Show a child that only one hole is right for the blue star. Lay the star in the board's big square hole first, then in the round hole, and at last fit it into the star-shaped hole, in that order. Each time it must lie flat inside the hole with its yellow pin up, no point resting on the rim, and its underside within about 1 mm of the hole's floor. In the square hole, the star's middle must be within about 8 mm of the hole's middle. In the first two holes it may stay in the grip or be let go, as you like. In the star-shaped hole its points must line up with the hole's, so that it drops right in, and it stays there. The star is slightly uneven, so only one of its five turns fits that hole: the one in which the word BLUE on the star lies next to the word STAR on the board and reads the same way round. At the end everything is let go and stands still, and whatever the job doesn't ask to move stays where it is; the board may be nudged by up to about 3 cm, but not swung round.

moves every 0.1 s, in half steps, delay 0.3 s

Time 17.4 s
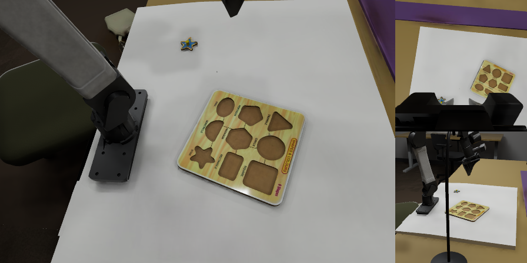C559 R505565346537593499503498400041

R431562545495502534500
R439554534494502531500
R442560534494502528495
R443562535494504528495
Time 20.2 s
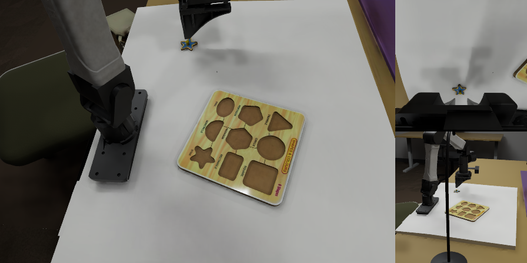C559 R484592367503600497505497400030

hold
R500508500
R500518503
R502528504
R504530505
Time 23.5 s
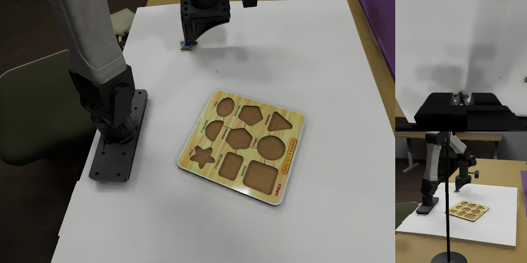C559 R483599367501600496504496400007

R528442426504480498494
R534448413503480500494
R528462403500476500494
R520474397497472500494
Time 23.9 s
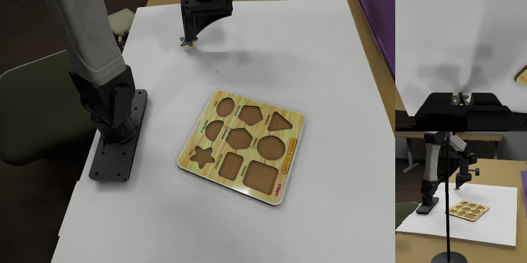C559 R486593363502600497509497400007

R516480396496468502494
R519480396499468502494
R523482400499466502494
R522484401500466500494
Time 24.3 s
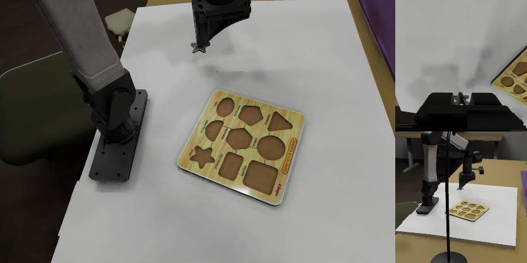C559 R492589349502600498517497401007

R519486402500464500494
R519486402500462500494
R521486403500462500494
R520488405500462500494
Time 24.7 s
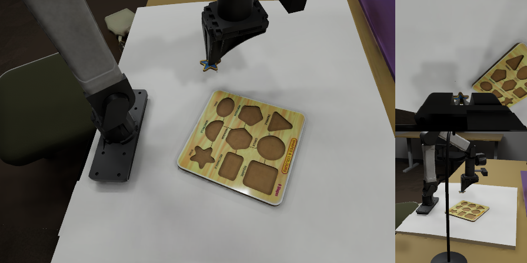C559 R498589335502600498528498404007

R519490406500462500494
R519490406500462500494
R520492407500464500494
R523494407500464500494
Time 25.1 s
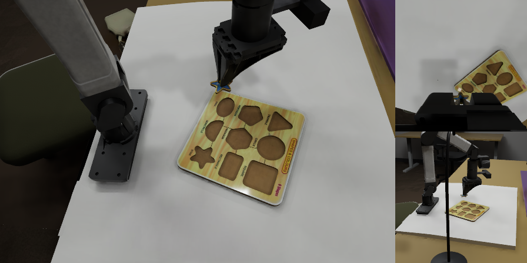C559 R504588320502600499540498408007

R526494409500464500494
R532498411500466500494
R538500413501468498494
R539500419500470497494
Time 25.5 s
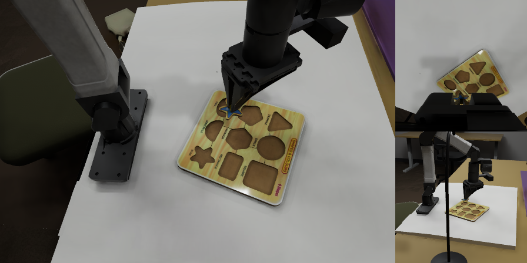C559 R508589306501600500550499414007

R532498439501474496494
R527500451499478494494
R525500457499480494494
R524502458499484494494
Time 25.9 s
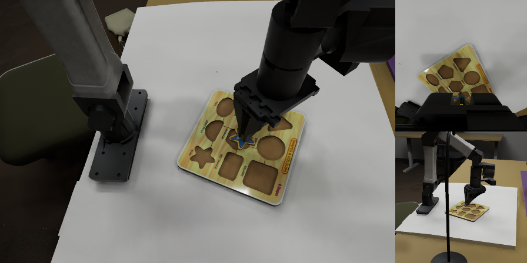C559 R512591294500600501559501419007

R523502463499486494494
R521498469499488494494
R519496475499490494494
R517498478499494494494
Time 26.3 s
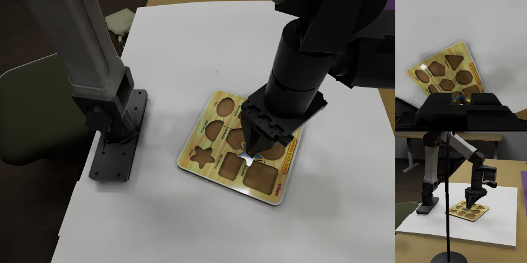C559 R514592288500600501565501424006

R515502481499496494494
R513504482
R512506484
R508504486
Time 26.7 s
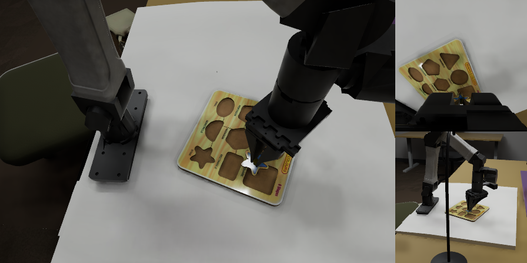C559 R516594286501600502567501426006

R506500489
R503496492
R500496493
R499496494
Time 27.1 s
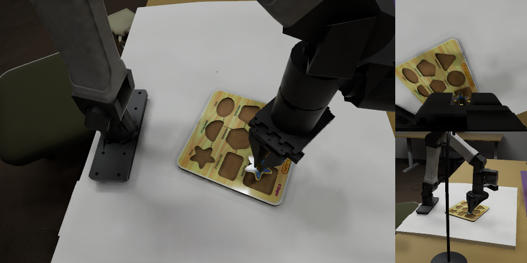C559 R517595284502600501567500426006

R499496494
R500496497
R501496498
R500496500
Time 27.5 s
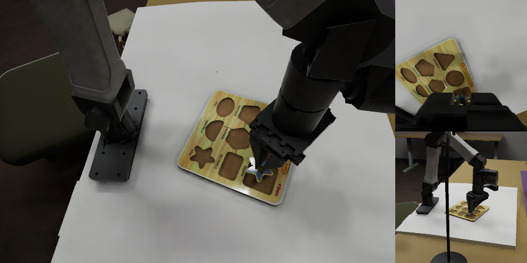C559 R517595284502600501568500426006

R500496500
R500496500
R500496500
hold
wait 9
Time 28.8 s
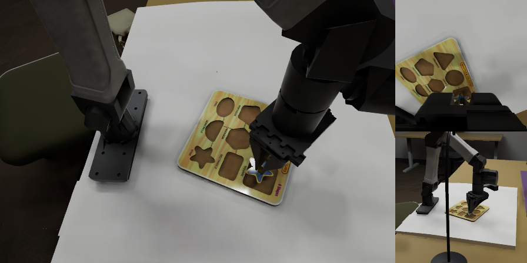C559 R518595284503600501568499427006

hold
R502502497
R504506495
R505510494
R505516494
R506518495
R508520496
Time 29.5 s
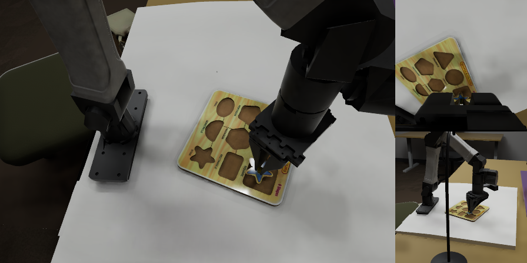C559 R517595283502600501567499426006

R505520496
R504520498
R501522498
R500522500
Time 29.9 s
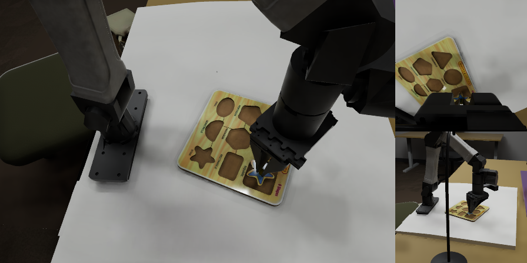C559 R518595282504600501567498426006

R500522500
R497524500
R497522500
R496516502
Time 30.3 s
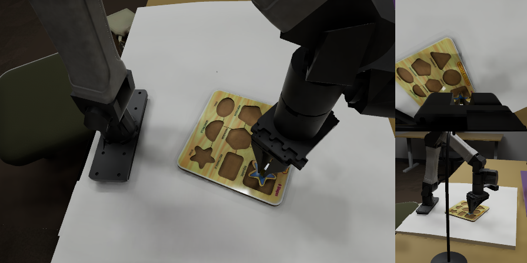C559 R518595282504600501567498426006

R496510502
R497504500
R499504502
R499506502
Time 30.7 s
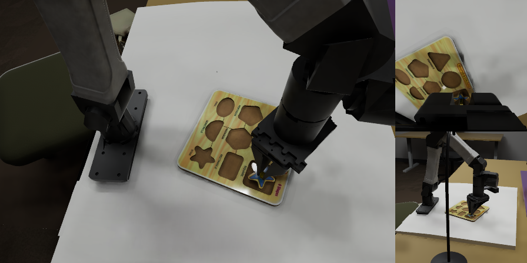C559 R518598282503600501568499426006

R500510500
R499512502
R499514502
R500514500
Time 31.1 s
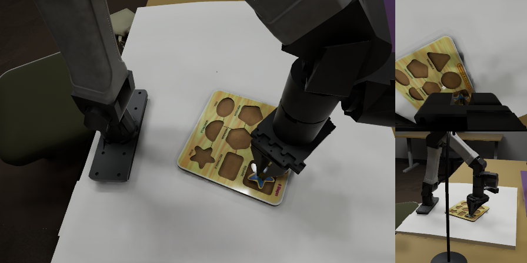C559 R518598282503600501568499426006

R499514502
R499512502
R499512502
R499512502
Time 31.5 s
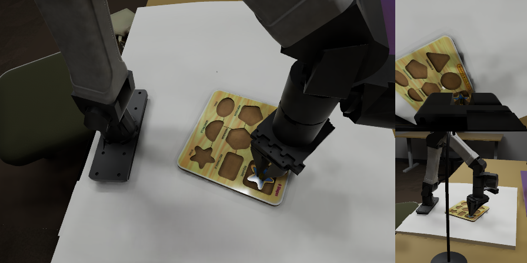C559 R518599282503600501568499426006

R497512500
R497512500
R497512500
R499512502
R500496500
R500480500
R500470500
R500460500
R505452506
R512446511
R520450530
R523456543
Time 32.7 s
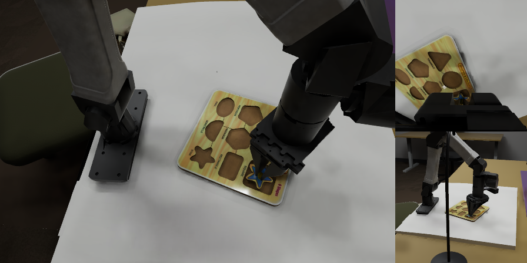C559 R518597282501600502568500426006

R524462551
R517470538
R513478530500508500494
R511484526500508500494
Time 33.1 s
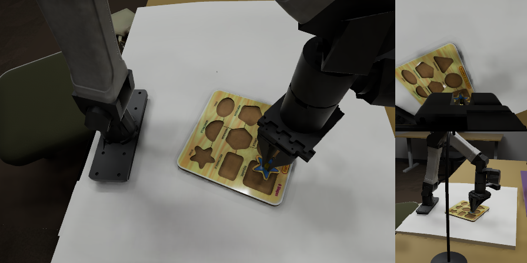C559 R521593287502600501570500428006

R512488527500506500494
R512490527
R512490524
R513492520
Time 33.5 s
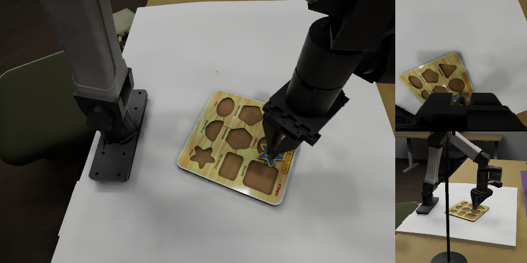C559 R523593290502600501569500427006

R515496516
R515498514
R514494511
R514490508
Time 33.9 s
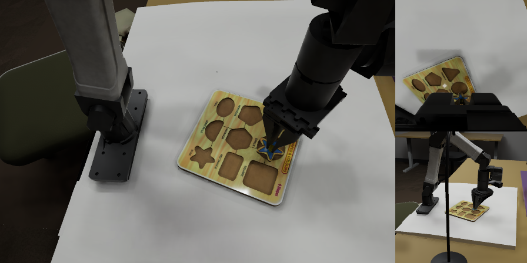C559 R523594293501600501568501427006

R512490507
R511490508
R511490508
R510490507
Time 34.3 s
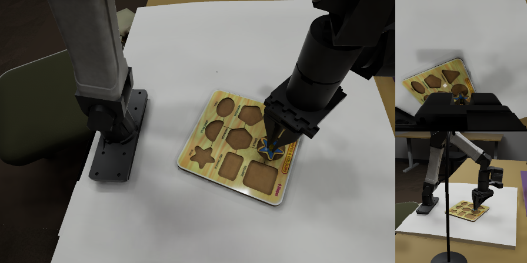C559 R523595293501600501568500427006

R508490503
R504492501
R500496500
hold
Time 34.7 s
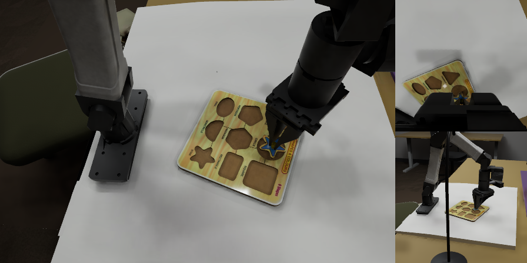C559 R525594294502600501567499426006

R496498499
R496498499
R496498499
hold
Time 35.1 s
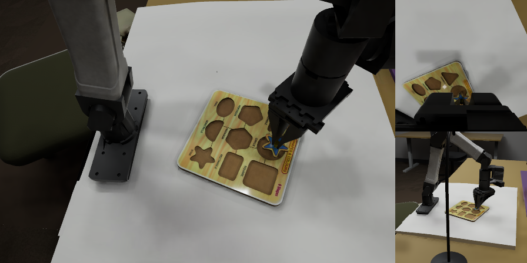C559 R525593294503600501567499426006

hold
hold
hold
R502506501
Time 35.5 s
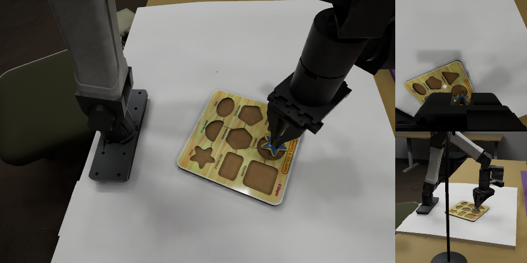C559 R525593294502600501567499426006

R502514504
R502518507
R502524507
R501526508
R498526506
R496524505
R495522504
R492522504
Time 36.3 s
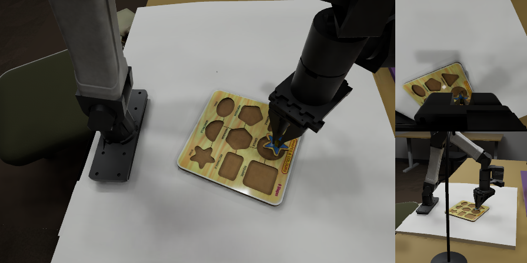C559 R526594295504600501568498426006

R492522504
R493518502
R497514500
R499512502
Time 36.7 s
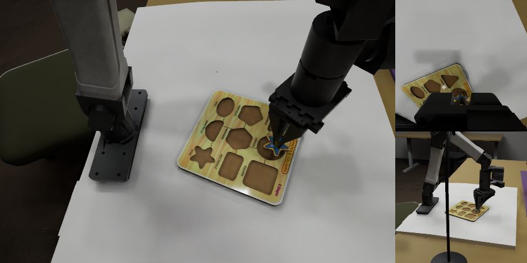C559 R525596295503600501567499426006

R497512500
R496510502
R497508500
R499504502
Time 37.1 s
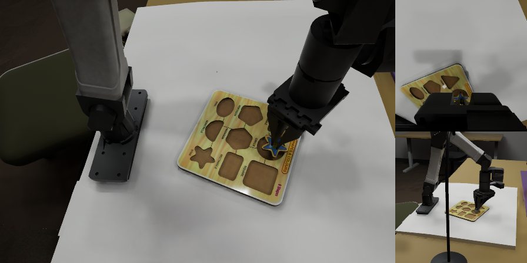C559 R525597295503600501567499426006

hold
hold
R500502500
hold
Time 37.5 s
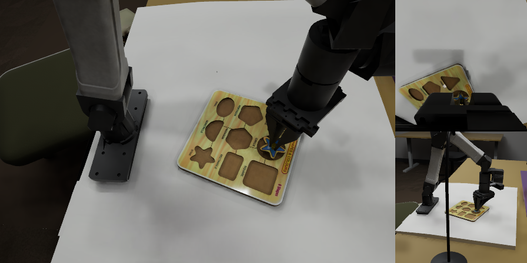C559 R525598295503600501567499426006

hold
R500502500
R500502500
R500504500
R500504500
R500508500
R500510500
R500510500
R500510500
R500508500
R500508500
R500508500
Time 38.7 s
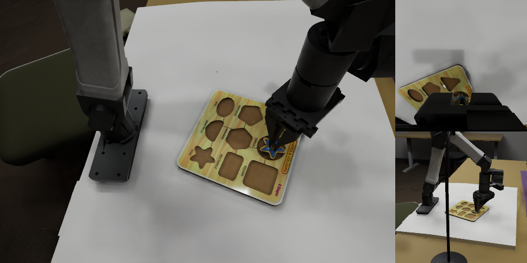C559 R525598295502600501567499426006

R501508498
R501508498
R500508500
R500494500
R500480500
R500470500
R500460500
R501462496
R503464492
R504468491
R505470494
R506470495
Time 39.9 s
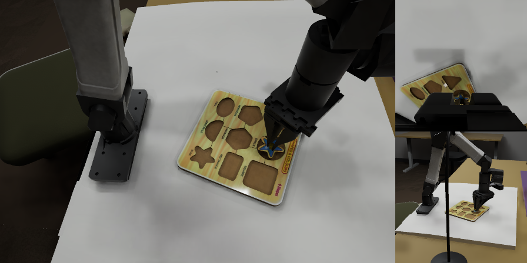C559 R524597295500600501567501426006

R509470494
R509470494
R509470494
R509472494
R506478495
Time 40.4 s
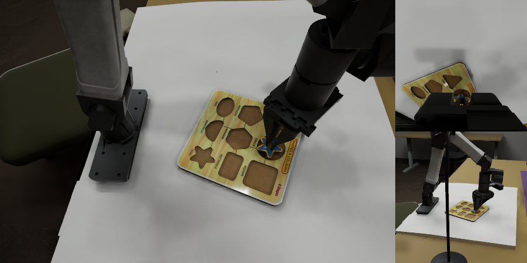C559 R523597295499600501567501426006

R504488495
hold
hold
hold
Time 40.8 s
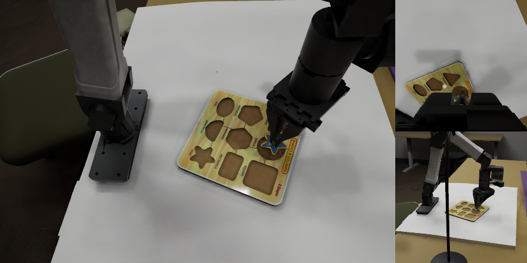C559 R525593295503600501567499426006

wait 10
R500510503
R501516506
R501522506
R498526509
R496526509
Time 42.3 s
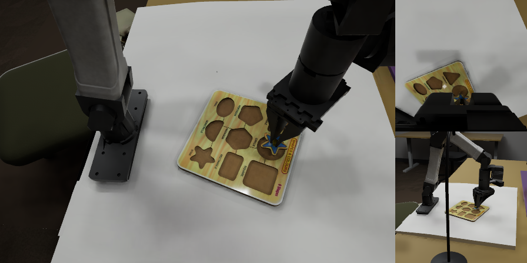C559 R525593295503600501568499426006

R491524508
R490520507
R490518507
R490518507
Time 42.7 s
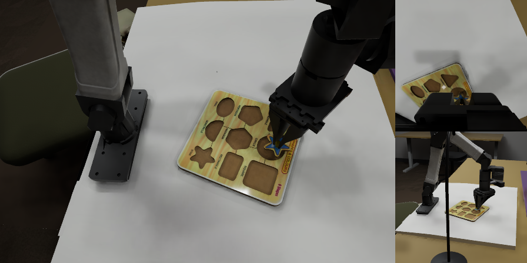C559 R526595294504600501568498426006

R488518506
R490516507
R494510505
R499504504
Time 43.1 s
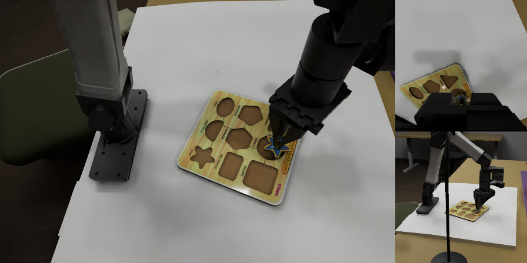C559 R525596295503600501567498426006

hold
hold
hold
R499502502
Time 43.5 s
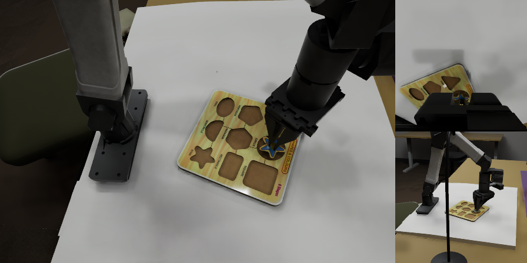C559 R525598295502600501567499426006

hold
hold
R500502500
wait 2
R500502500
R500502500
R500504500
R498506499
R498508499
R501510498
R503512500
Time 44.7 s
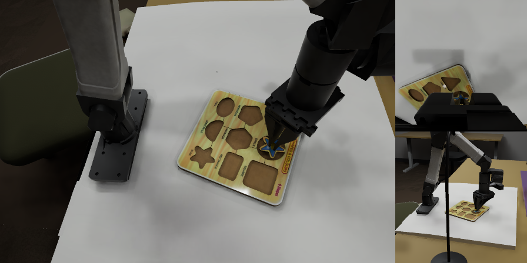C559 R525598295502600501567499426006

R503514500
R503512500
R501512498
R501510498
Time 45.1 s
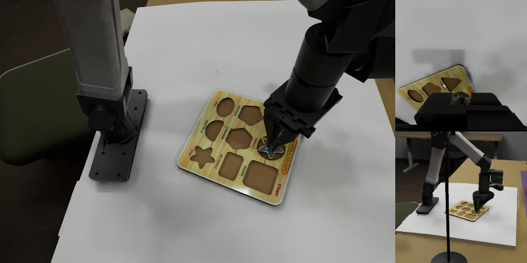C559 R524599295502600501567499426006

R501510498
R501510498
R501510498
R501510498
R501510498
R500496500
R500480500
R500470500
R500462500
R490448500504500501494
R481436498510500497494
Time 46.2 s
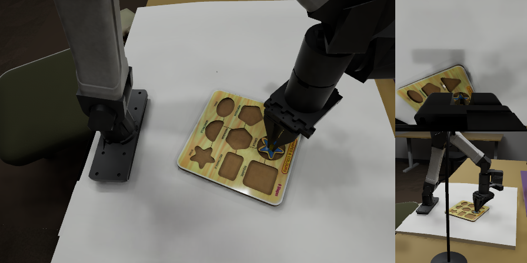C559 R524599295502600501567499426006

R452436497514500495494
R432440494516500492494
R423454492515500496494
R412472493517498500494
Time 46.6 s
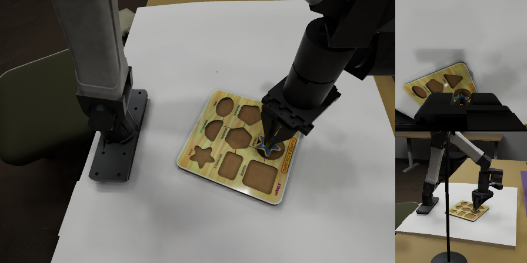C559 R522595296501600503567502426006

R418484498518496499494
R421488498517496498494
R447484500514494495494
R462488501512494494494
